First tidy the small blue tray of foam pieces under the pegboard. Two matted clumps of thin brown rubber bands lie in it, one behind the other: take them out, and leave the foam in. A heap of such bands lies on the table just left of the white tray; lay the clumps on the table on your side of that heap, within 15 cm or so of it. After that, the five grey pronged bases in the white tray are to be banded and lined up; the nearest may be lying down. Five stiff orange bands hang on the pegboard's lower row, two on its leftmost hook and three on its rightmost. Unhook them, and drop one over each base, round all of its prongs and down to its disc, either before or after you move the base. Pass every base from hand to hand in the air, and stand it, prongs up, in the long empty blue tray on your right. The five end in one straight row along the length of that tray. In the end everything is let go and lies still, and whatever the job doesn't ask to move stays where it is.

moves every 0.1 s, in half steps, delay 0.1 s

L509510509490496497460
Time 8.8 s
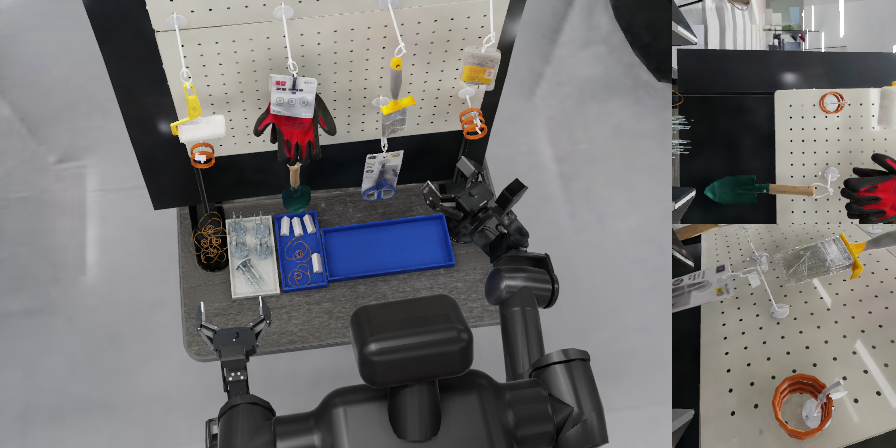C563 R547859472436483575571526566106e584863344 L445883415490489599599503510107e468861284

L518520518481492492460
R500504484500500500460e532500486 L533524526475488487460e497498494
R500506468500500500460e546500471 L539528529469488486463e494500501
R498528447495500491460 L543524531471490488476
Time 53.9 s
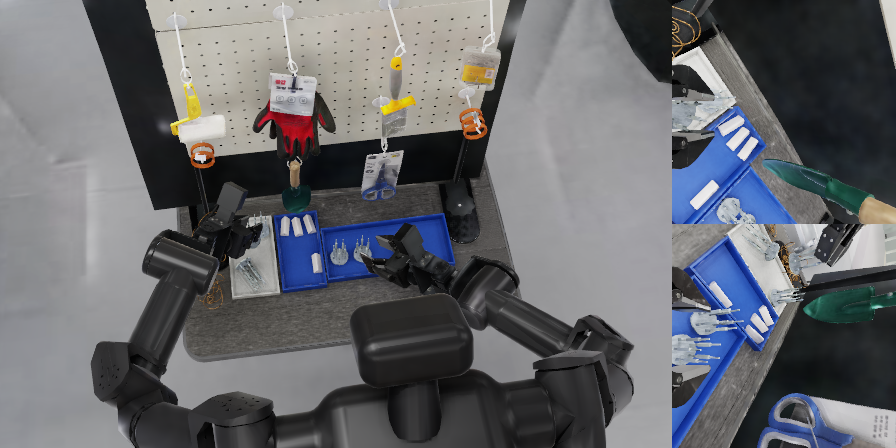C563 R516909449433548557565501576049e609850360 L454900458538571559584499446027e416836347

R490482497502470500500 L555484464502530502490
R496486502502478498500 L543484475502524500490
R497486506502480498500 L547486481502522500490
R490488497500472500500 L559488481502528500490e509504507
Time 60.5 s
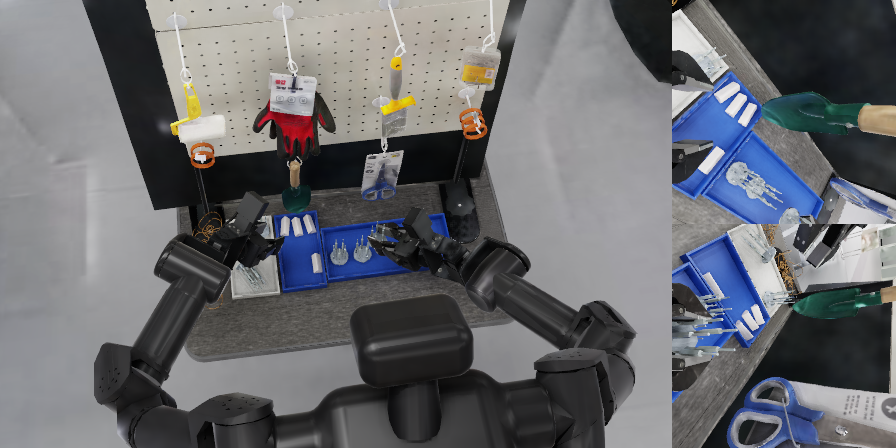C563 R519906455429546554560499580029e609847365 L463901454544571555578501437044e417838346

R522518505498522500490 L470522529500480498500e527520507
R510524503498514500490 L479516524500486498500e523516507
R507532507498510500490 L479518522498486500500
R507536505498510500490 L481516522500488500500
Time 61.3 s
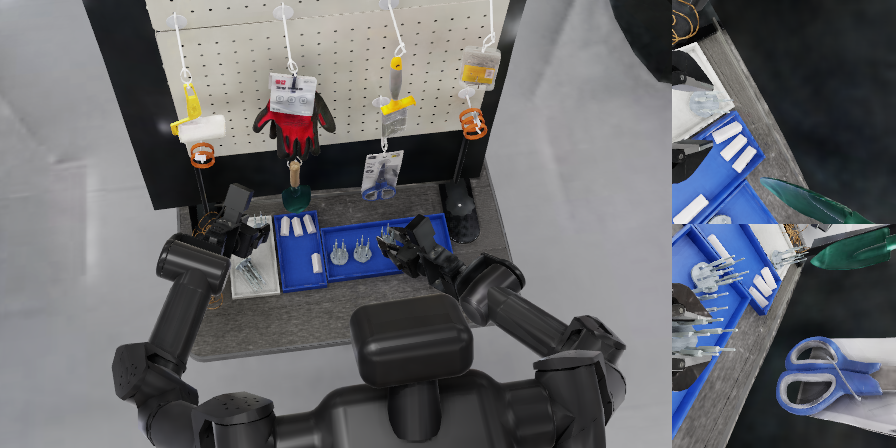C563 R524915458441547565574500567029e605851361 L455907462533571562589499453044e424842350

R500518500 L493504509500494500500
R498516500 L493504509
R498516500 L491504509500496500500
R498510500 L493502507
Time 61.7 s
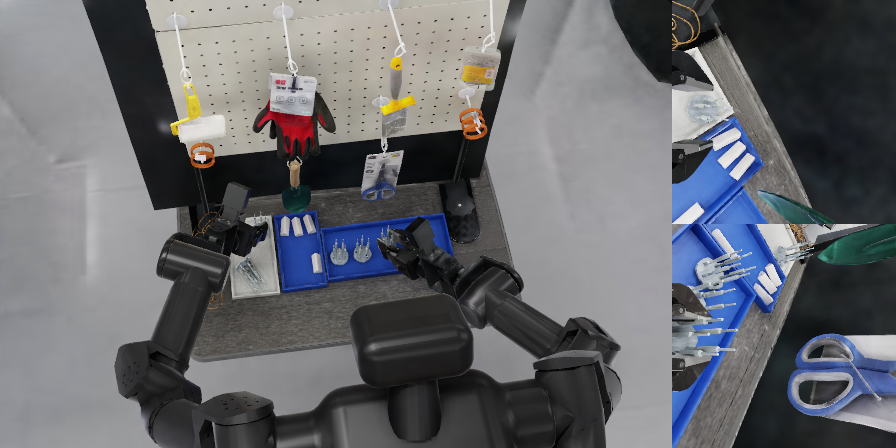C563 R525919458441547566575500567029e603852361 L453909464531571563590500456044e425842351

L498500504
hold
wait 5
R500512502 L505512511
R500526502502500500490 L510524521
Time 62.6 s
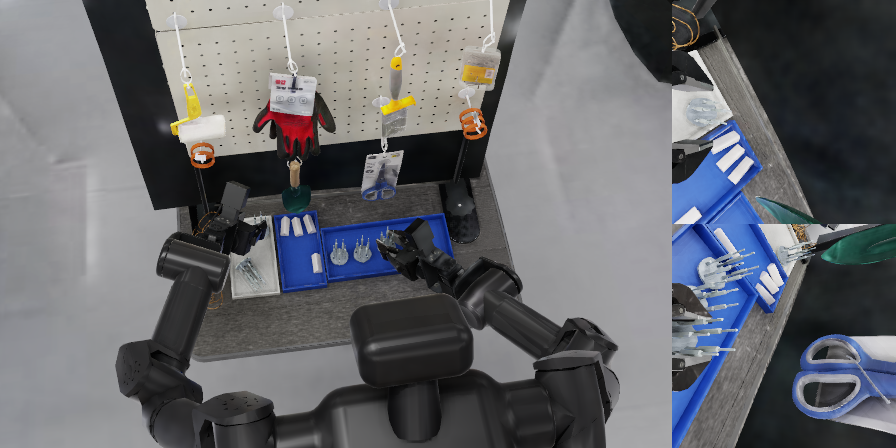C563 R524920458441547566575500567029e602852361 L453909465531571564590500457044e426842351

R498532500 L517532528
R498532500 L516536530
R498524502 L515532528
R500520502 L513526524
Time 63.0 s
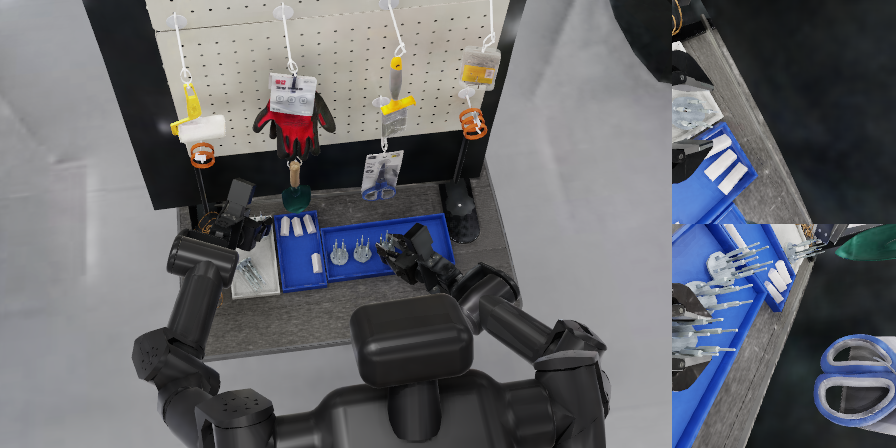C563 R524926459441547566575500567029e598854362 L455915471530571564590500457044e433842358

R500510500 L506512513500500500460
R500504500 L502504504500500500460
L498502500500500500468
L500502500500500500474
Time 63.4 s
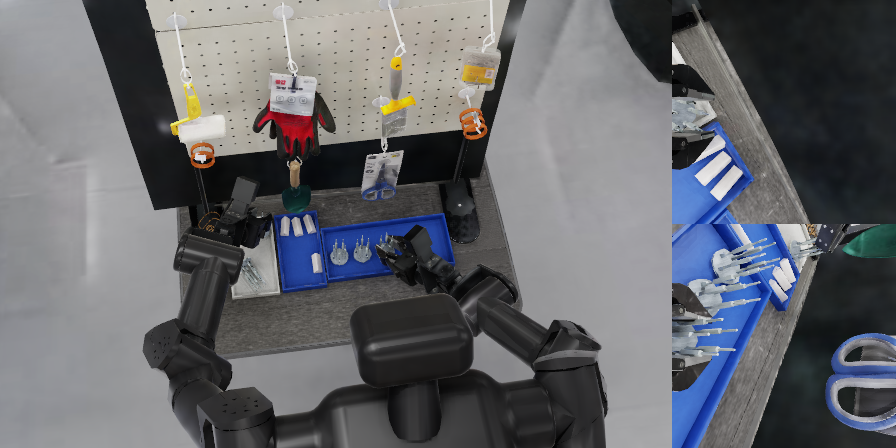C563 R524927459441547566575500567029e596854362 L457918473530570564590500457027e438841361

L500500498500500500474
L500500498498500500474
R500500500502500502516
R500500500502500502516
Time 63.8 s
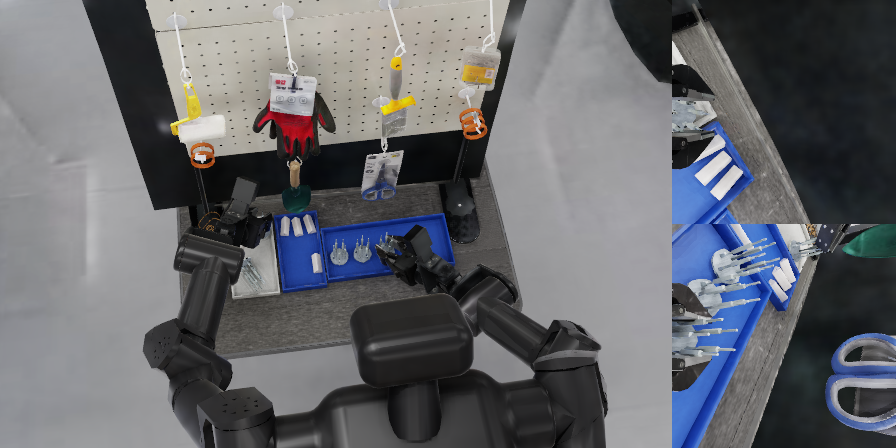C563 R524927459441546566575500567029e596854362 L457918473530571564590500457027e438841361

R500502498500500500514
hold
hold
R504502500
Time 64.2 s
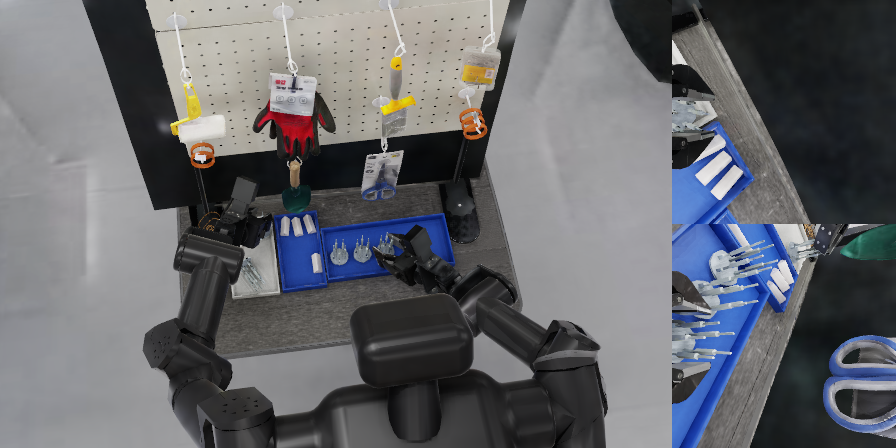C563 R524927459441546566574500567044e595854362 L457918473531571564590499457027e438841361

R504502500
R511494489 L500488500
R519486478 L500476498
R532472468 L505452495502502500490
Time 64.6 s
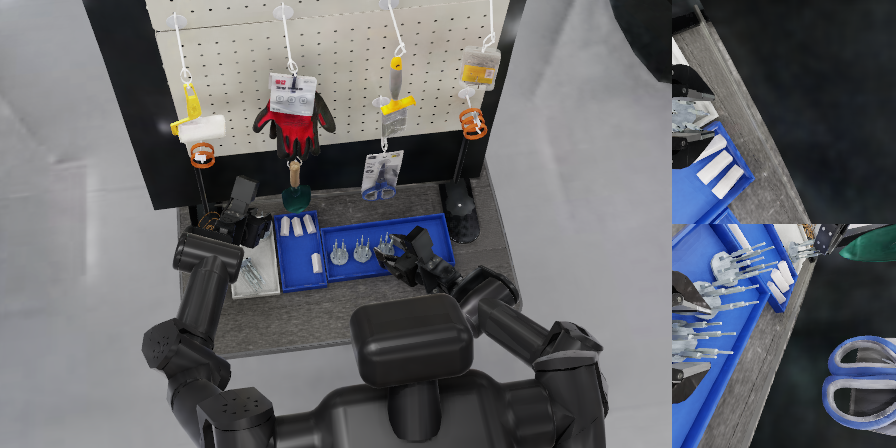C563 R525926458441546566574500567044e598854361 L457917473530571563591499457027e436841361

R537460460 L507438489502504500490
R523438473500498500500 L520436468502514500490
R508424485500494500500 L534442450502524500490
R489428495502482500507 L542460439502528500490
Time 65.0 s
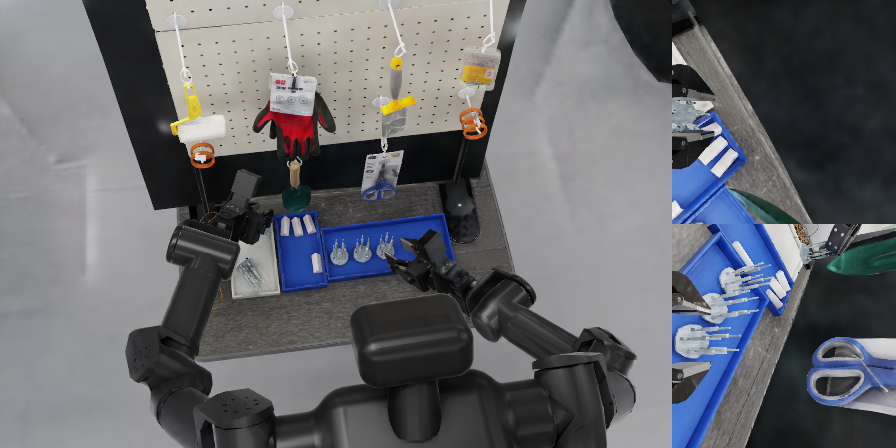C563 R530917452440546565574500568044e610851357 L459905468534571562588500452027e429840356

R480450496502472500507 L546472439500528500490
R484470500500478498500 L534486454500520500490
R480476500500476498500 L537486462500522500490
R469476492500468500500 L549484458500528500490
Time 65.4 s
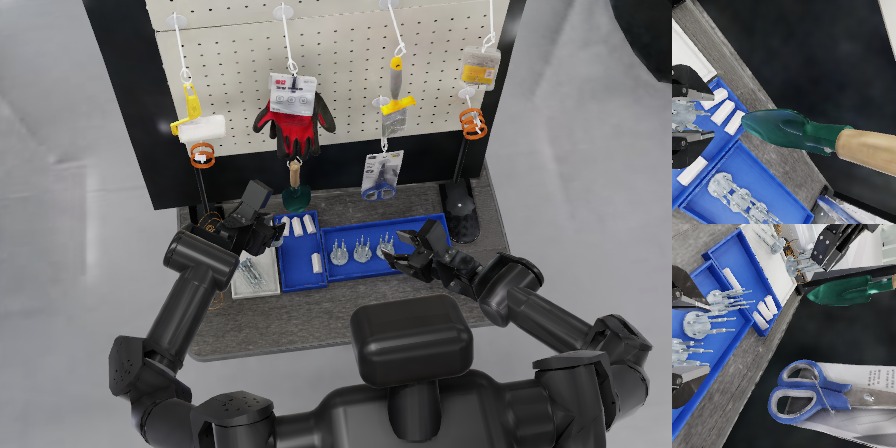C563 R526908450430547555562500579050e615847360 L467900458545571555578499437027e421839350

R468478496502464500500 L559482461502532500490
R468480498502464500500 L563484465502532500490
R466482498502464500500 L564490471502532502490
R464480498502464500500 L565490478502534500490
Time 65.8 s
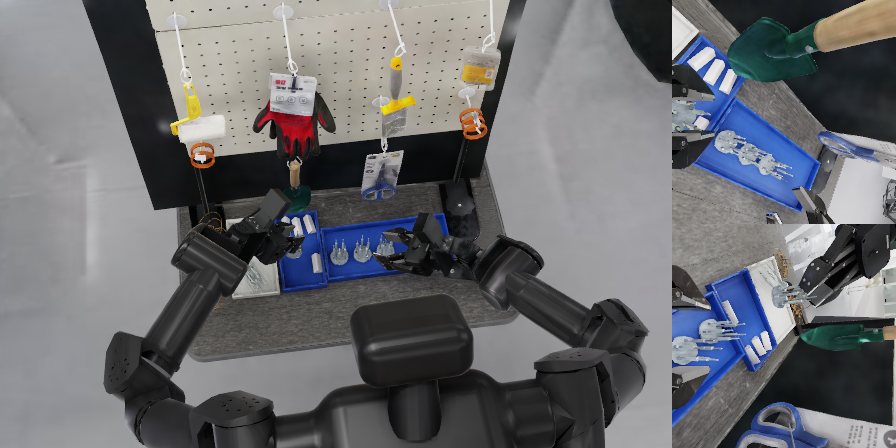C563 R520905447419547535540501592050e613844366 L478897450555571544563499422027e420838350

R466482498502464498500 L567490482502532500490
R468484498502468500500 L560494487502528500490
R476486501502478500500e469500520 L543496491502520500490e520506515
R480490502500482500500 L535498494500516500490e519506512
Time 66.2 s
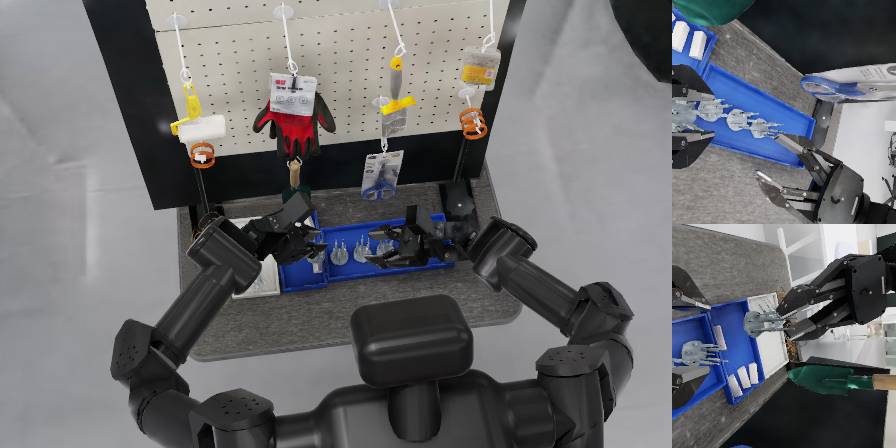C563 R514903445413547515517500599050e607842372 L490896446563571531545500410027e422837354

R480488500500484502500 L533498494500514500490
R482490500500484500500 L531498498502512500490
R484492500500486500500 L525498497502510500490
R486492500502490500500 L521498496500508500490
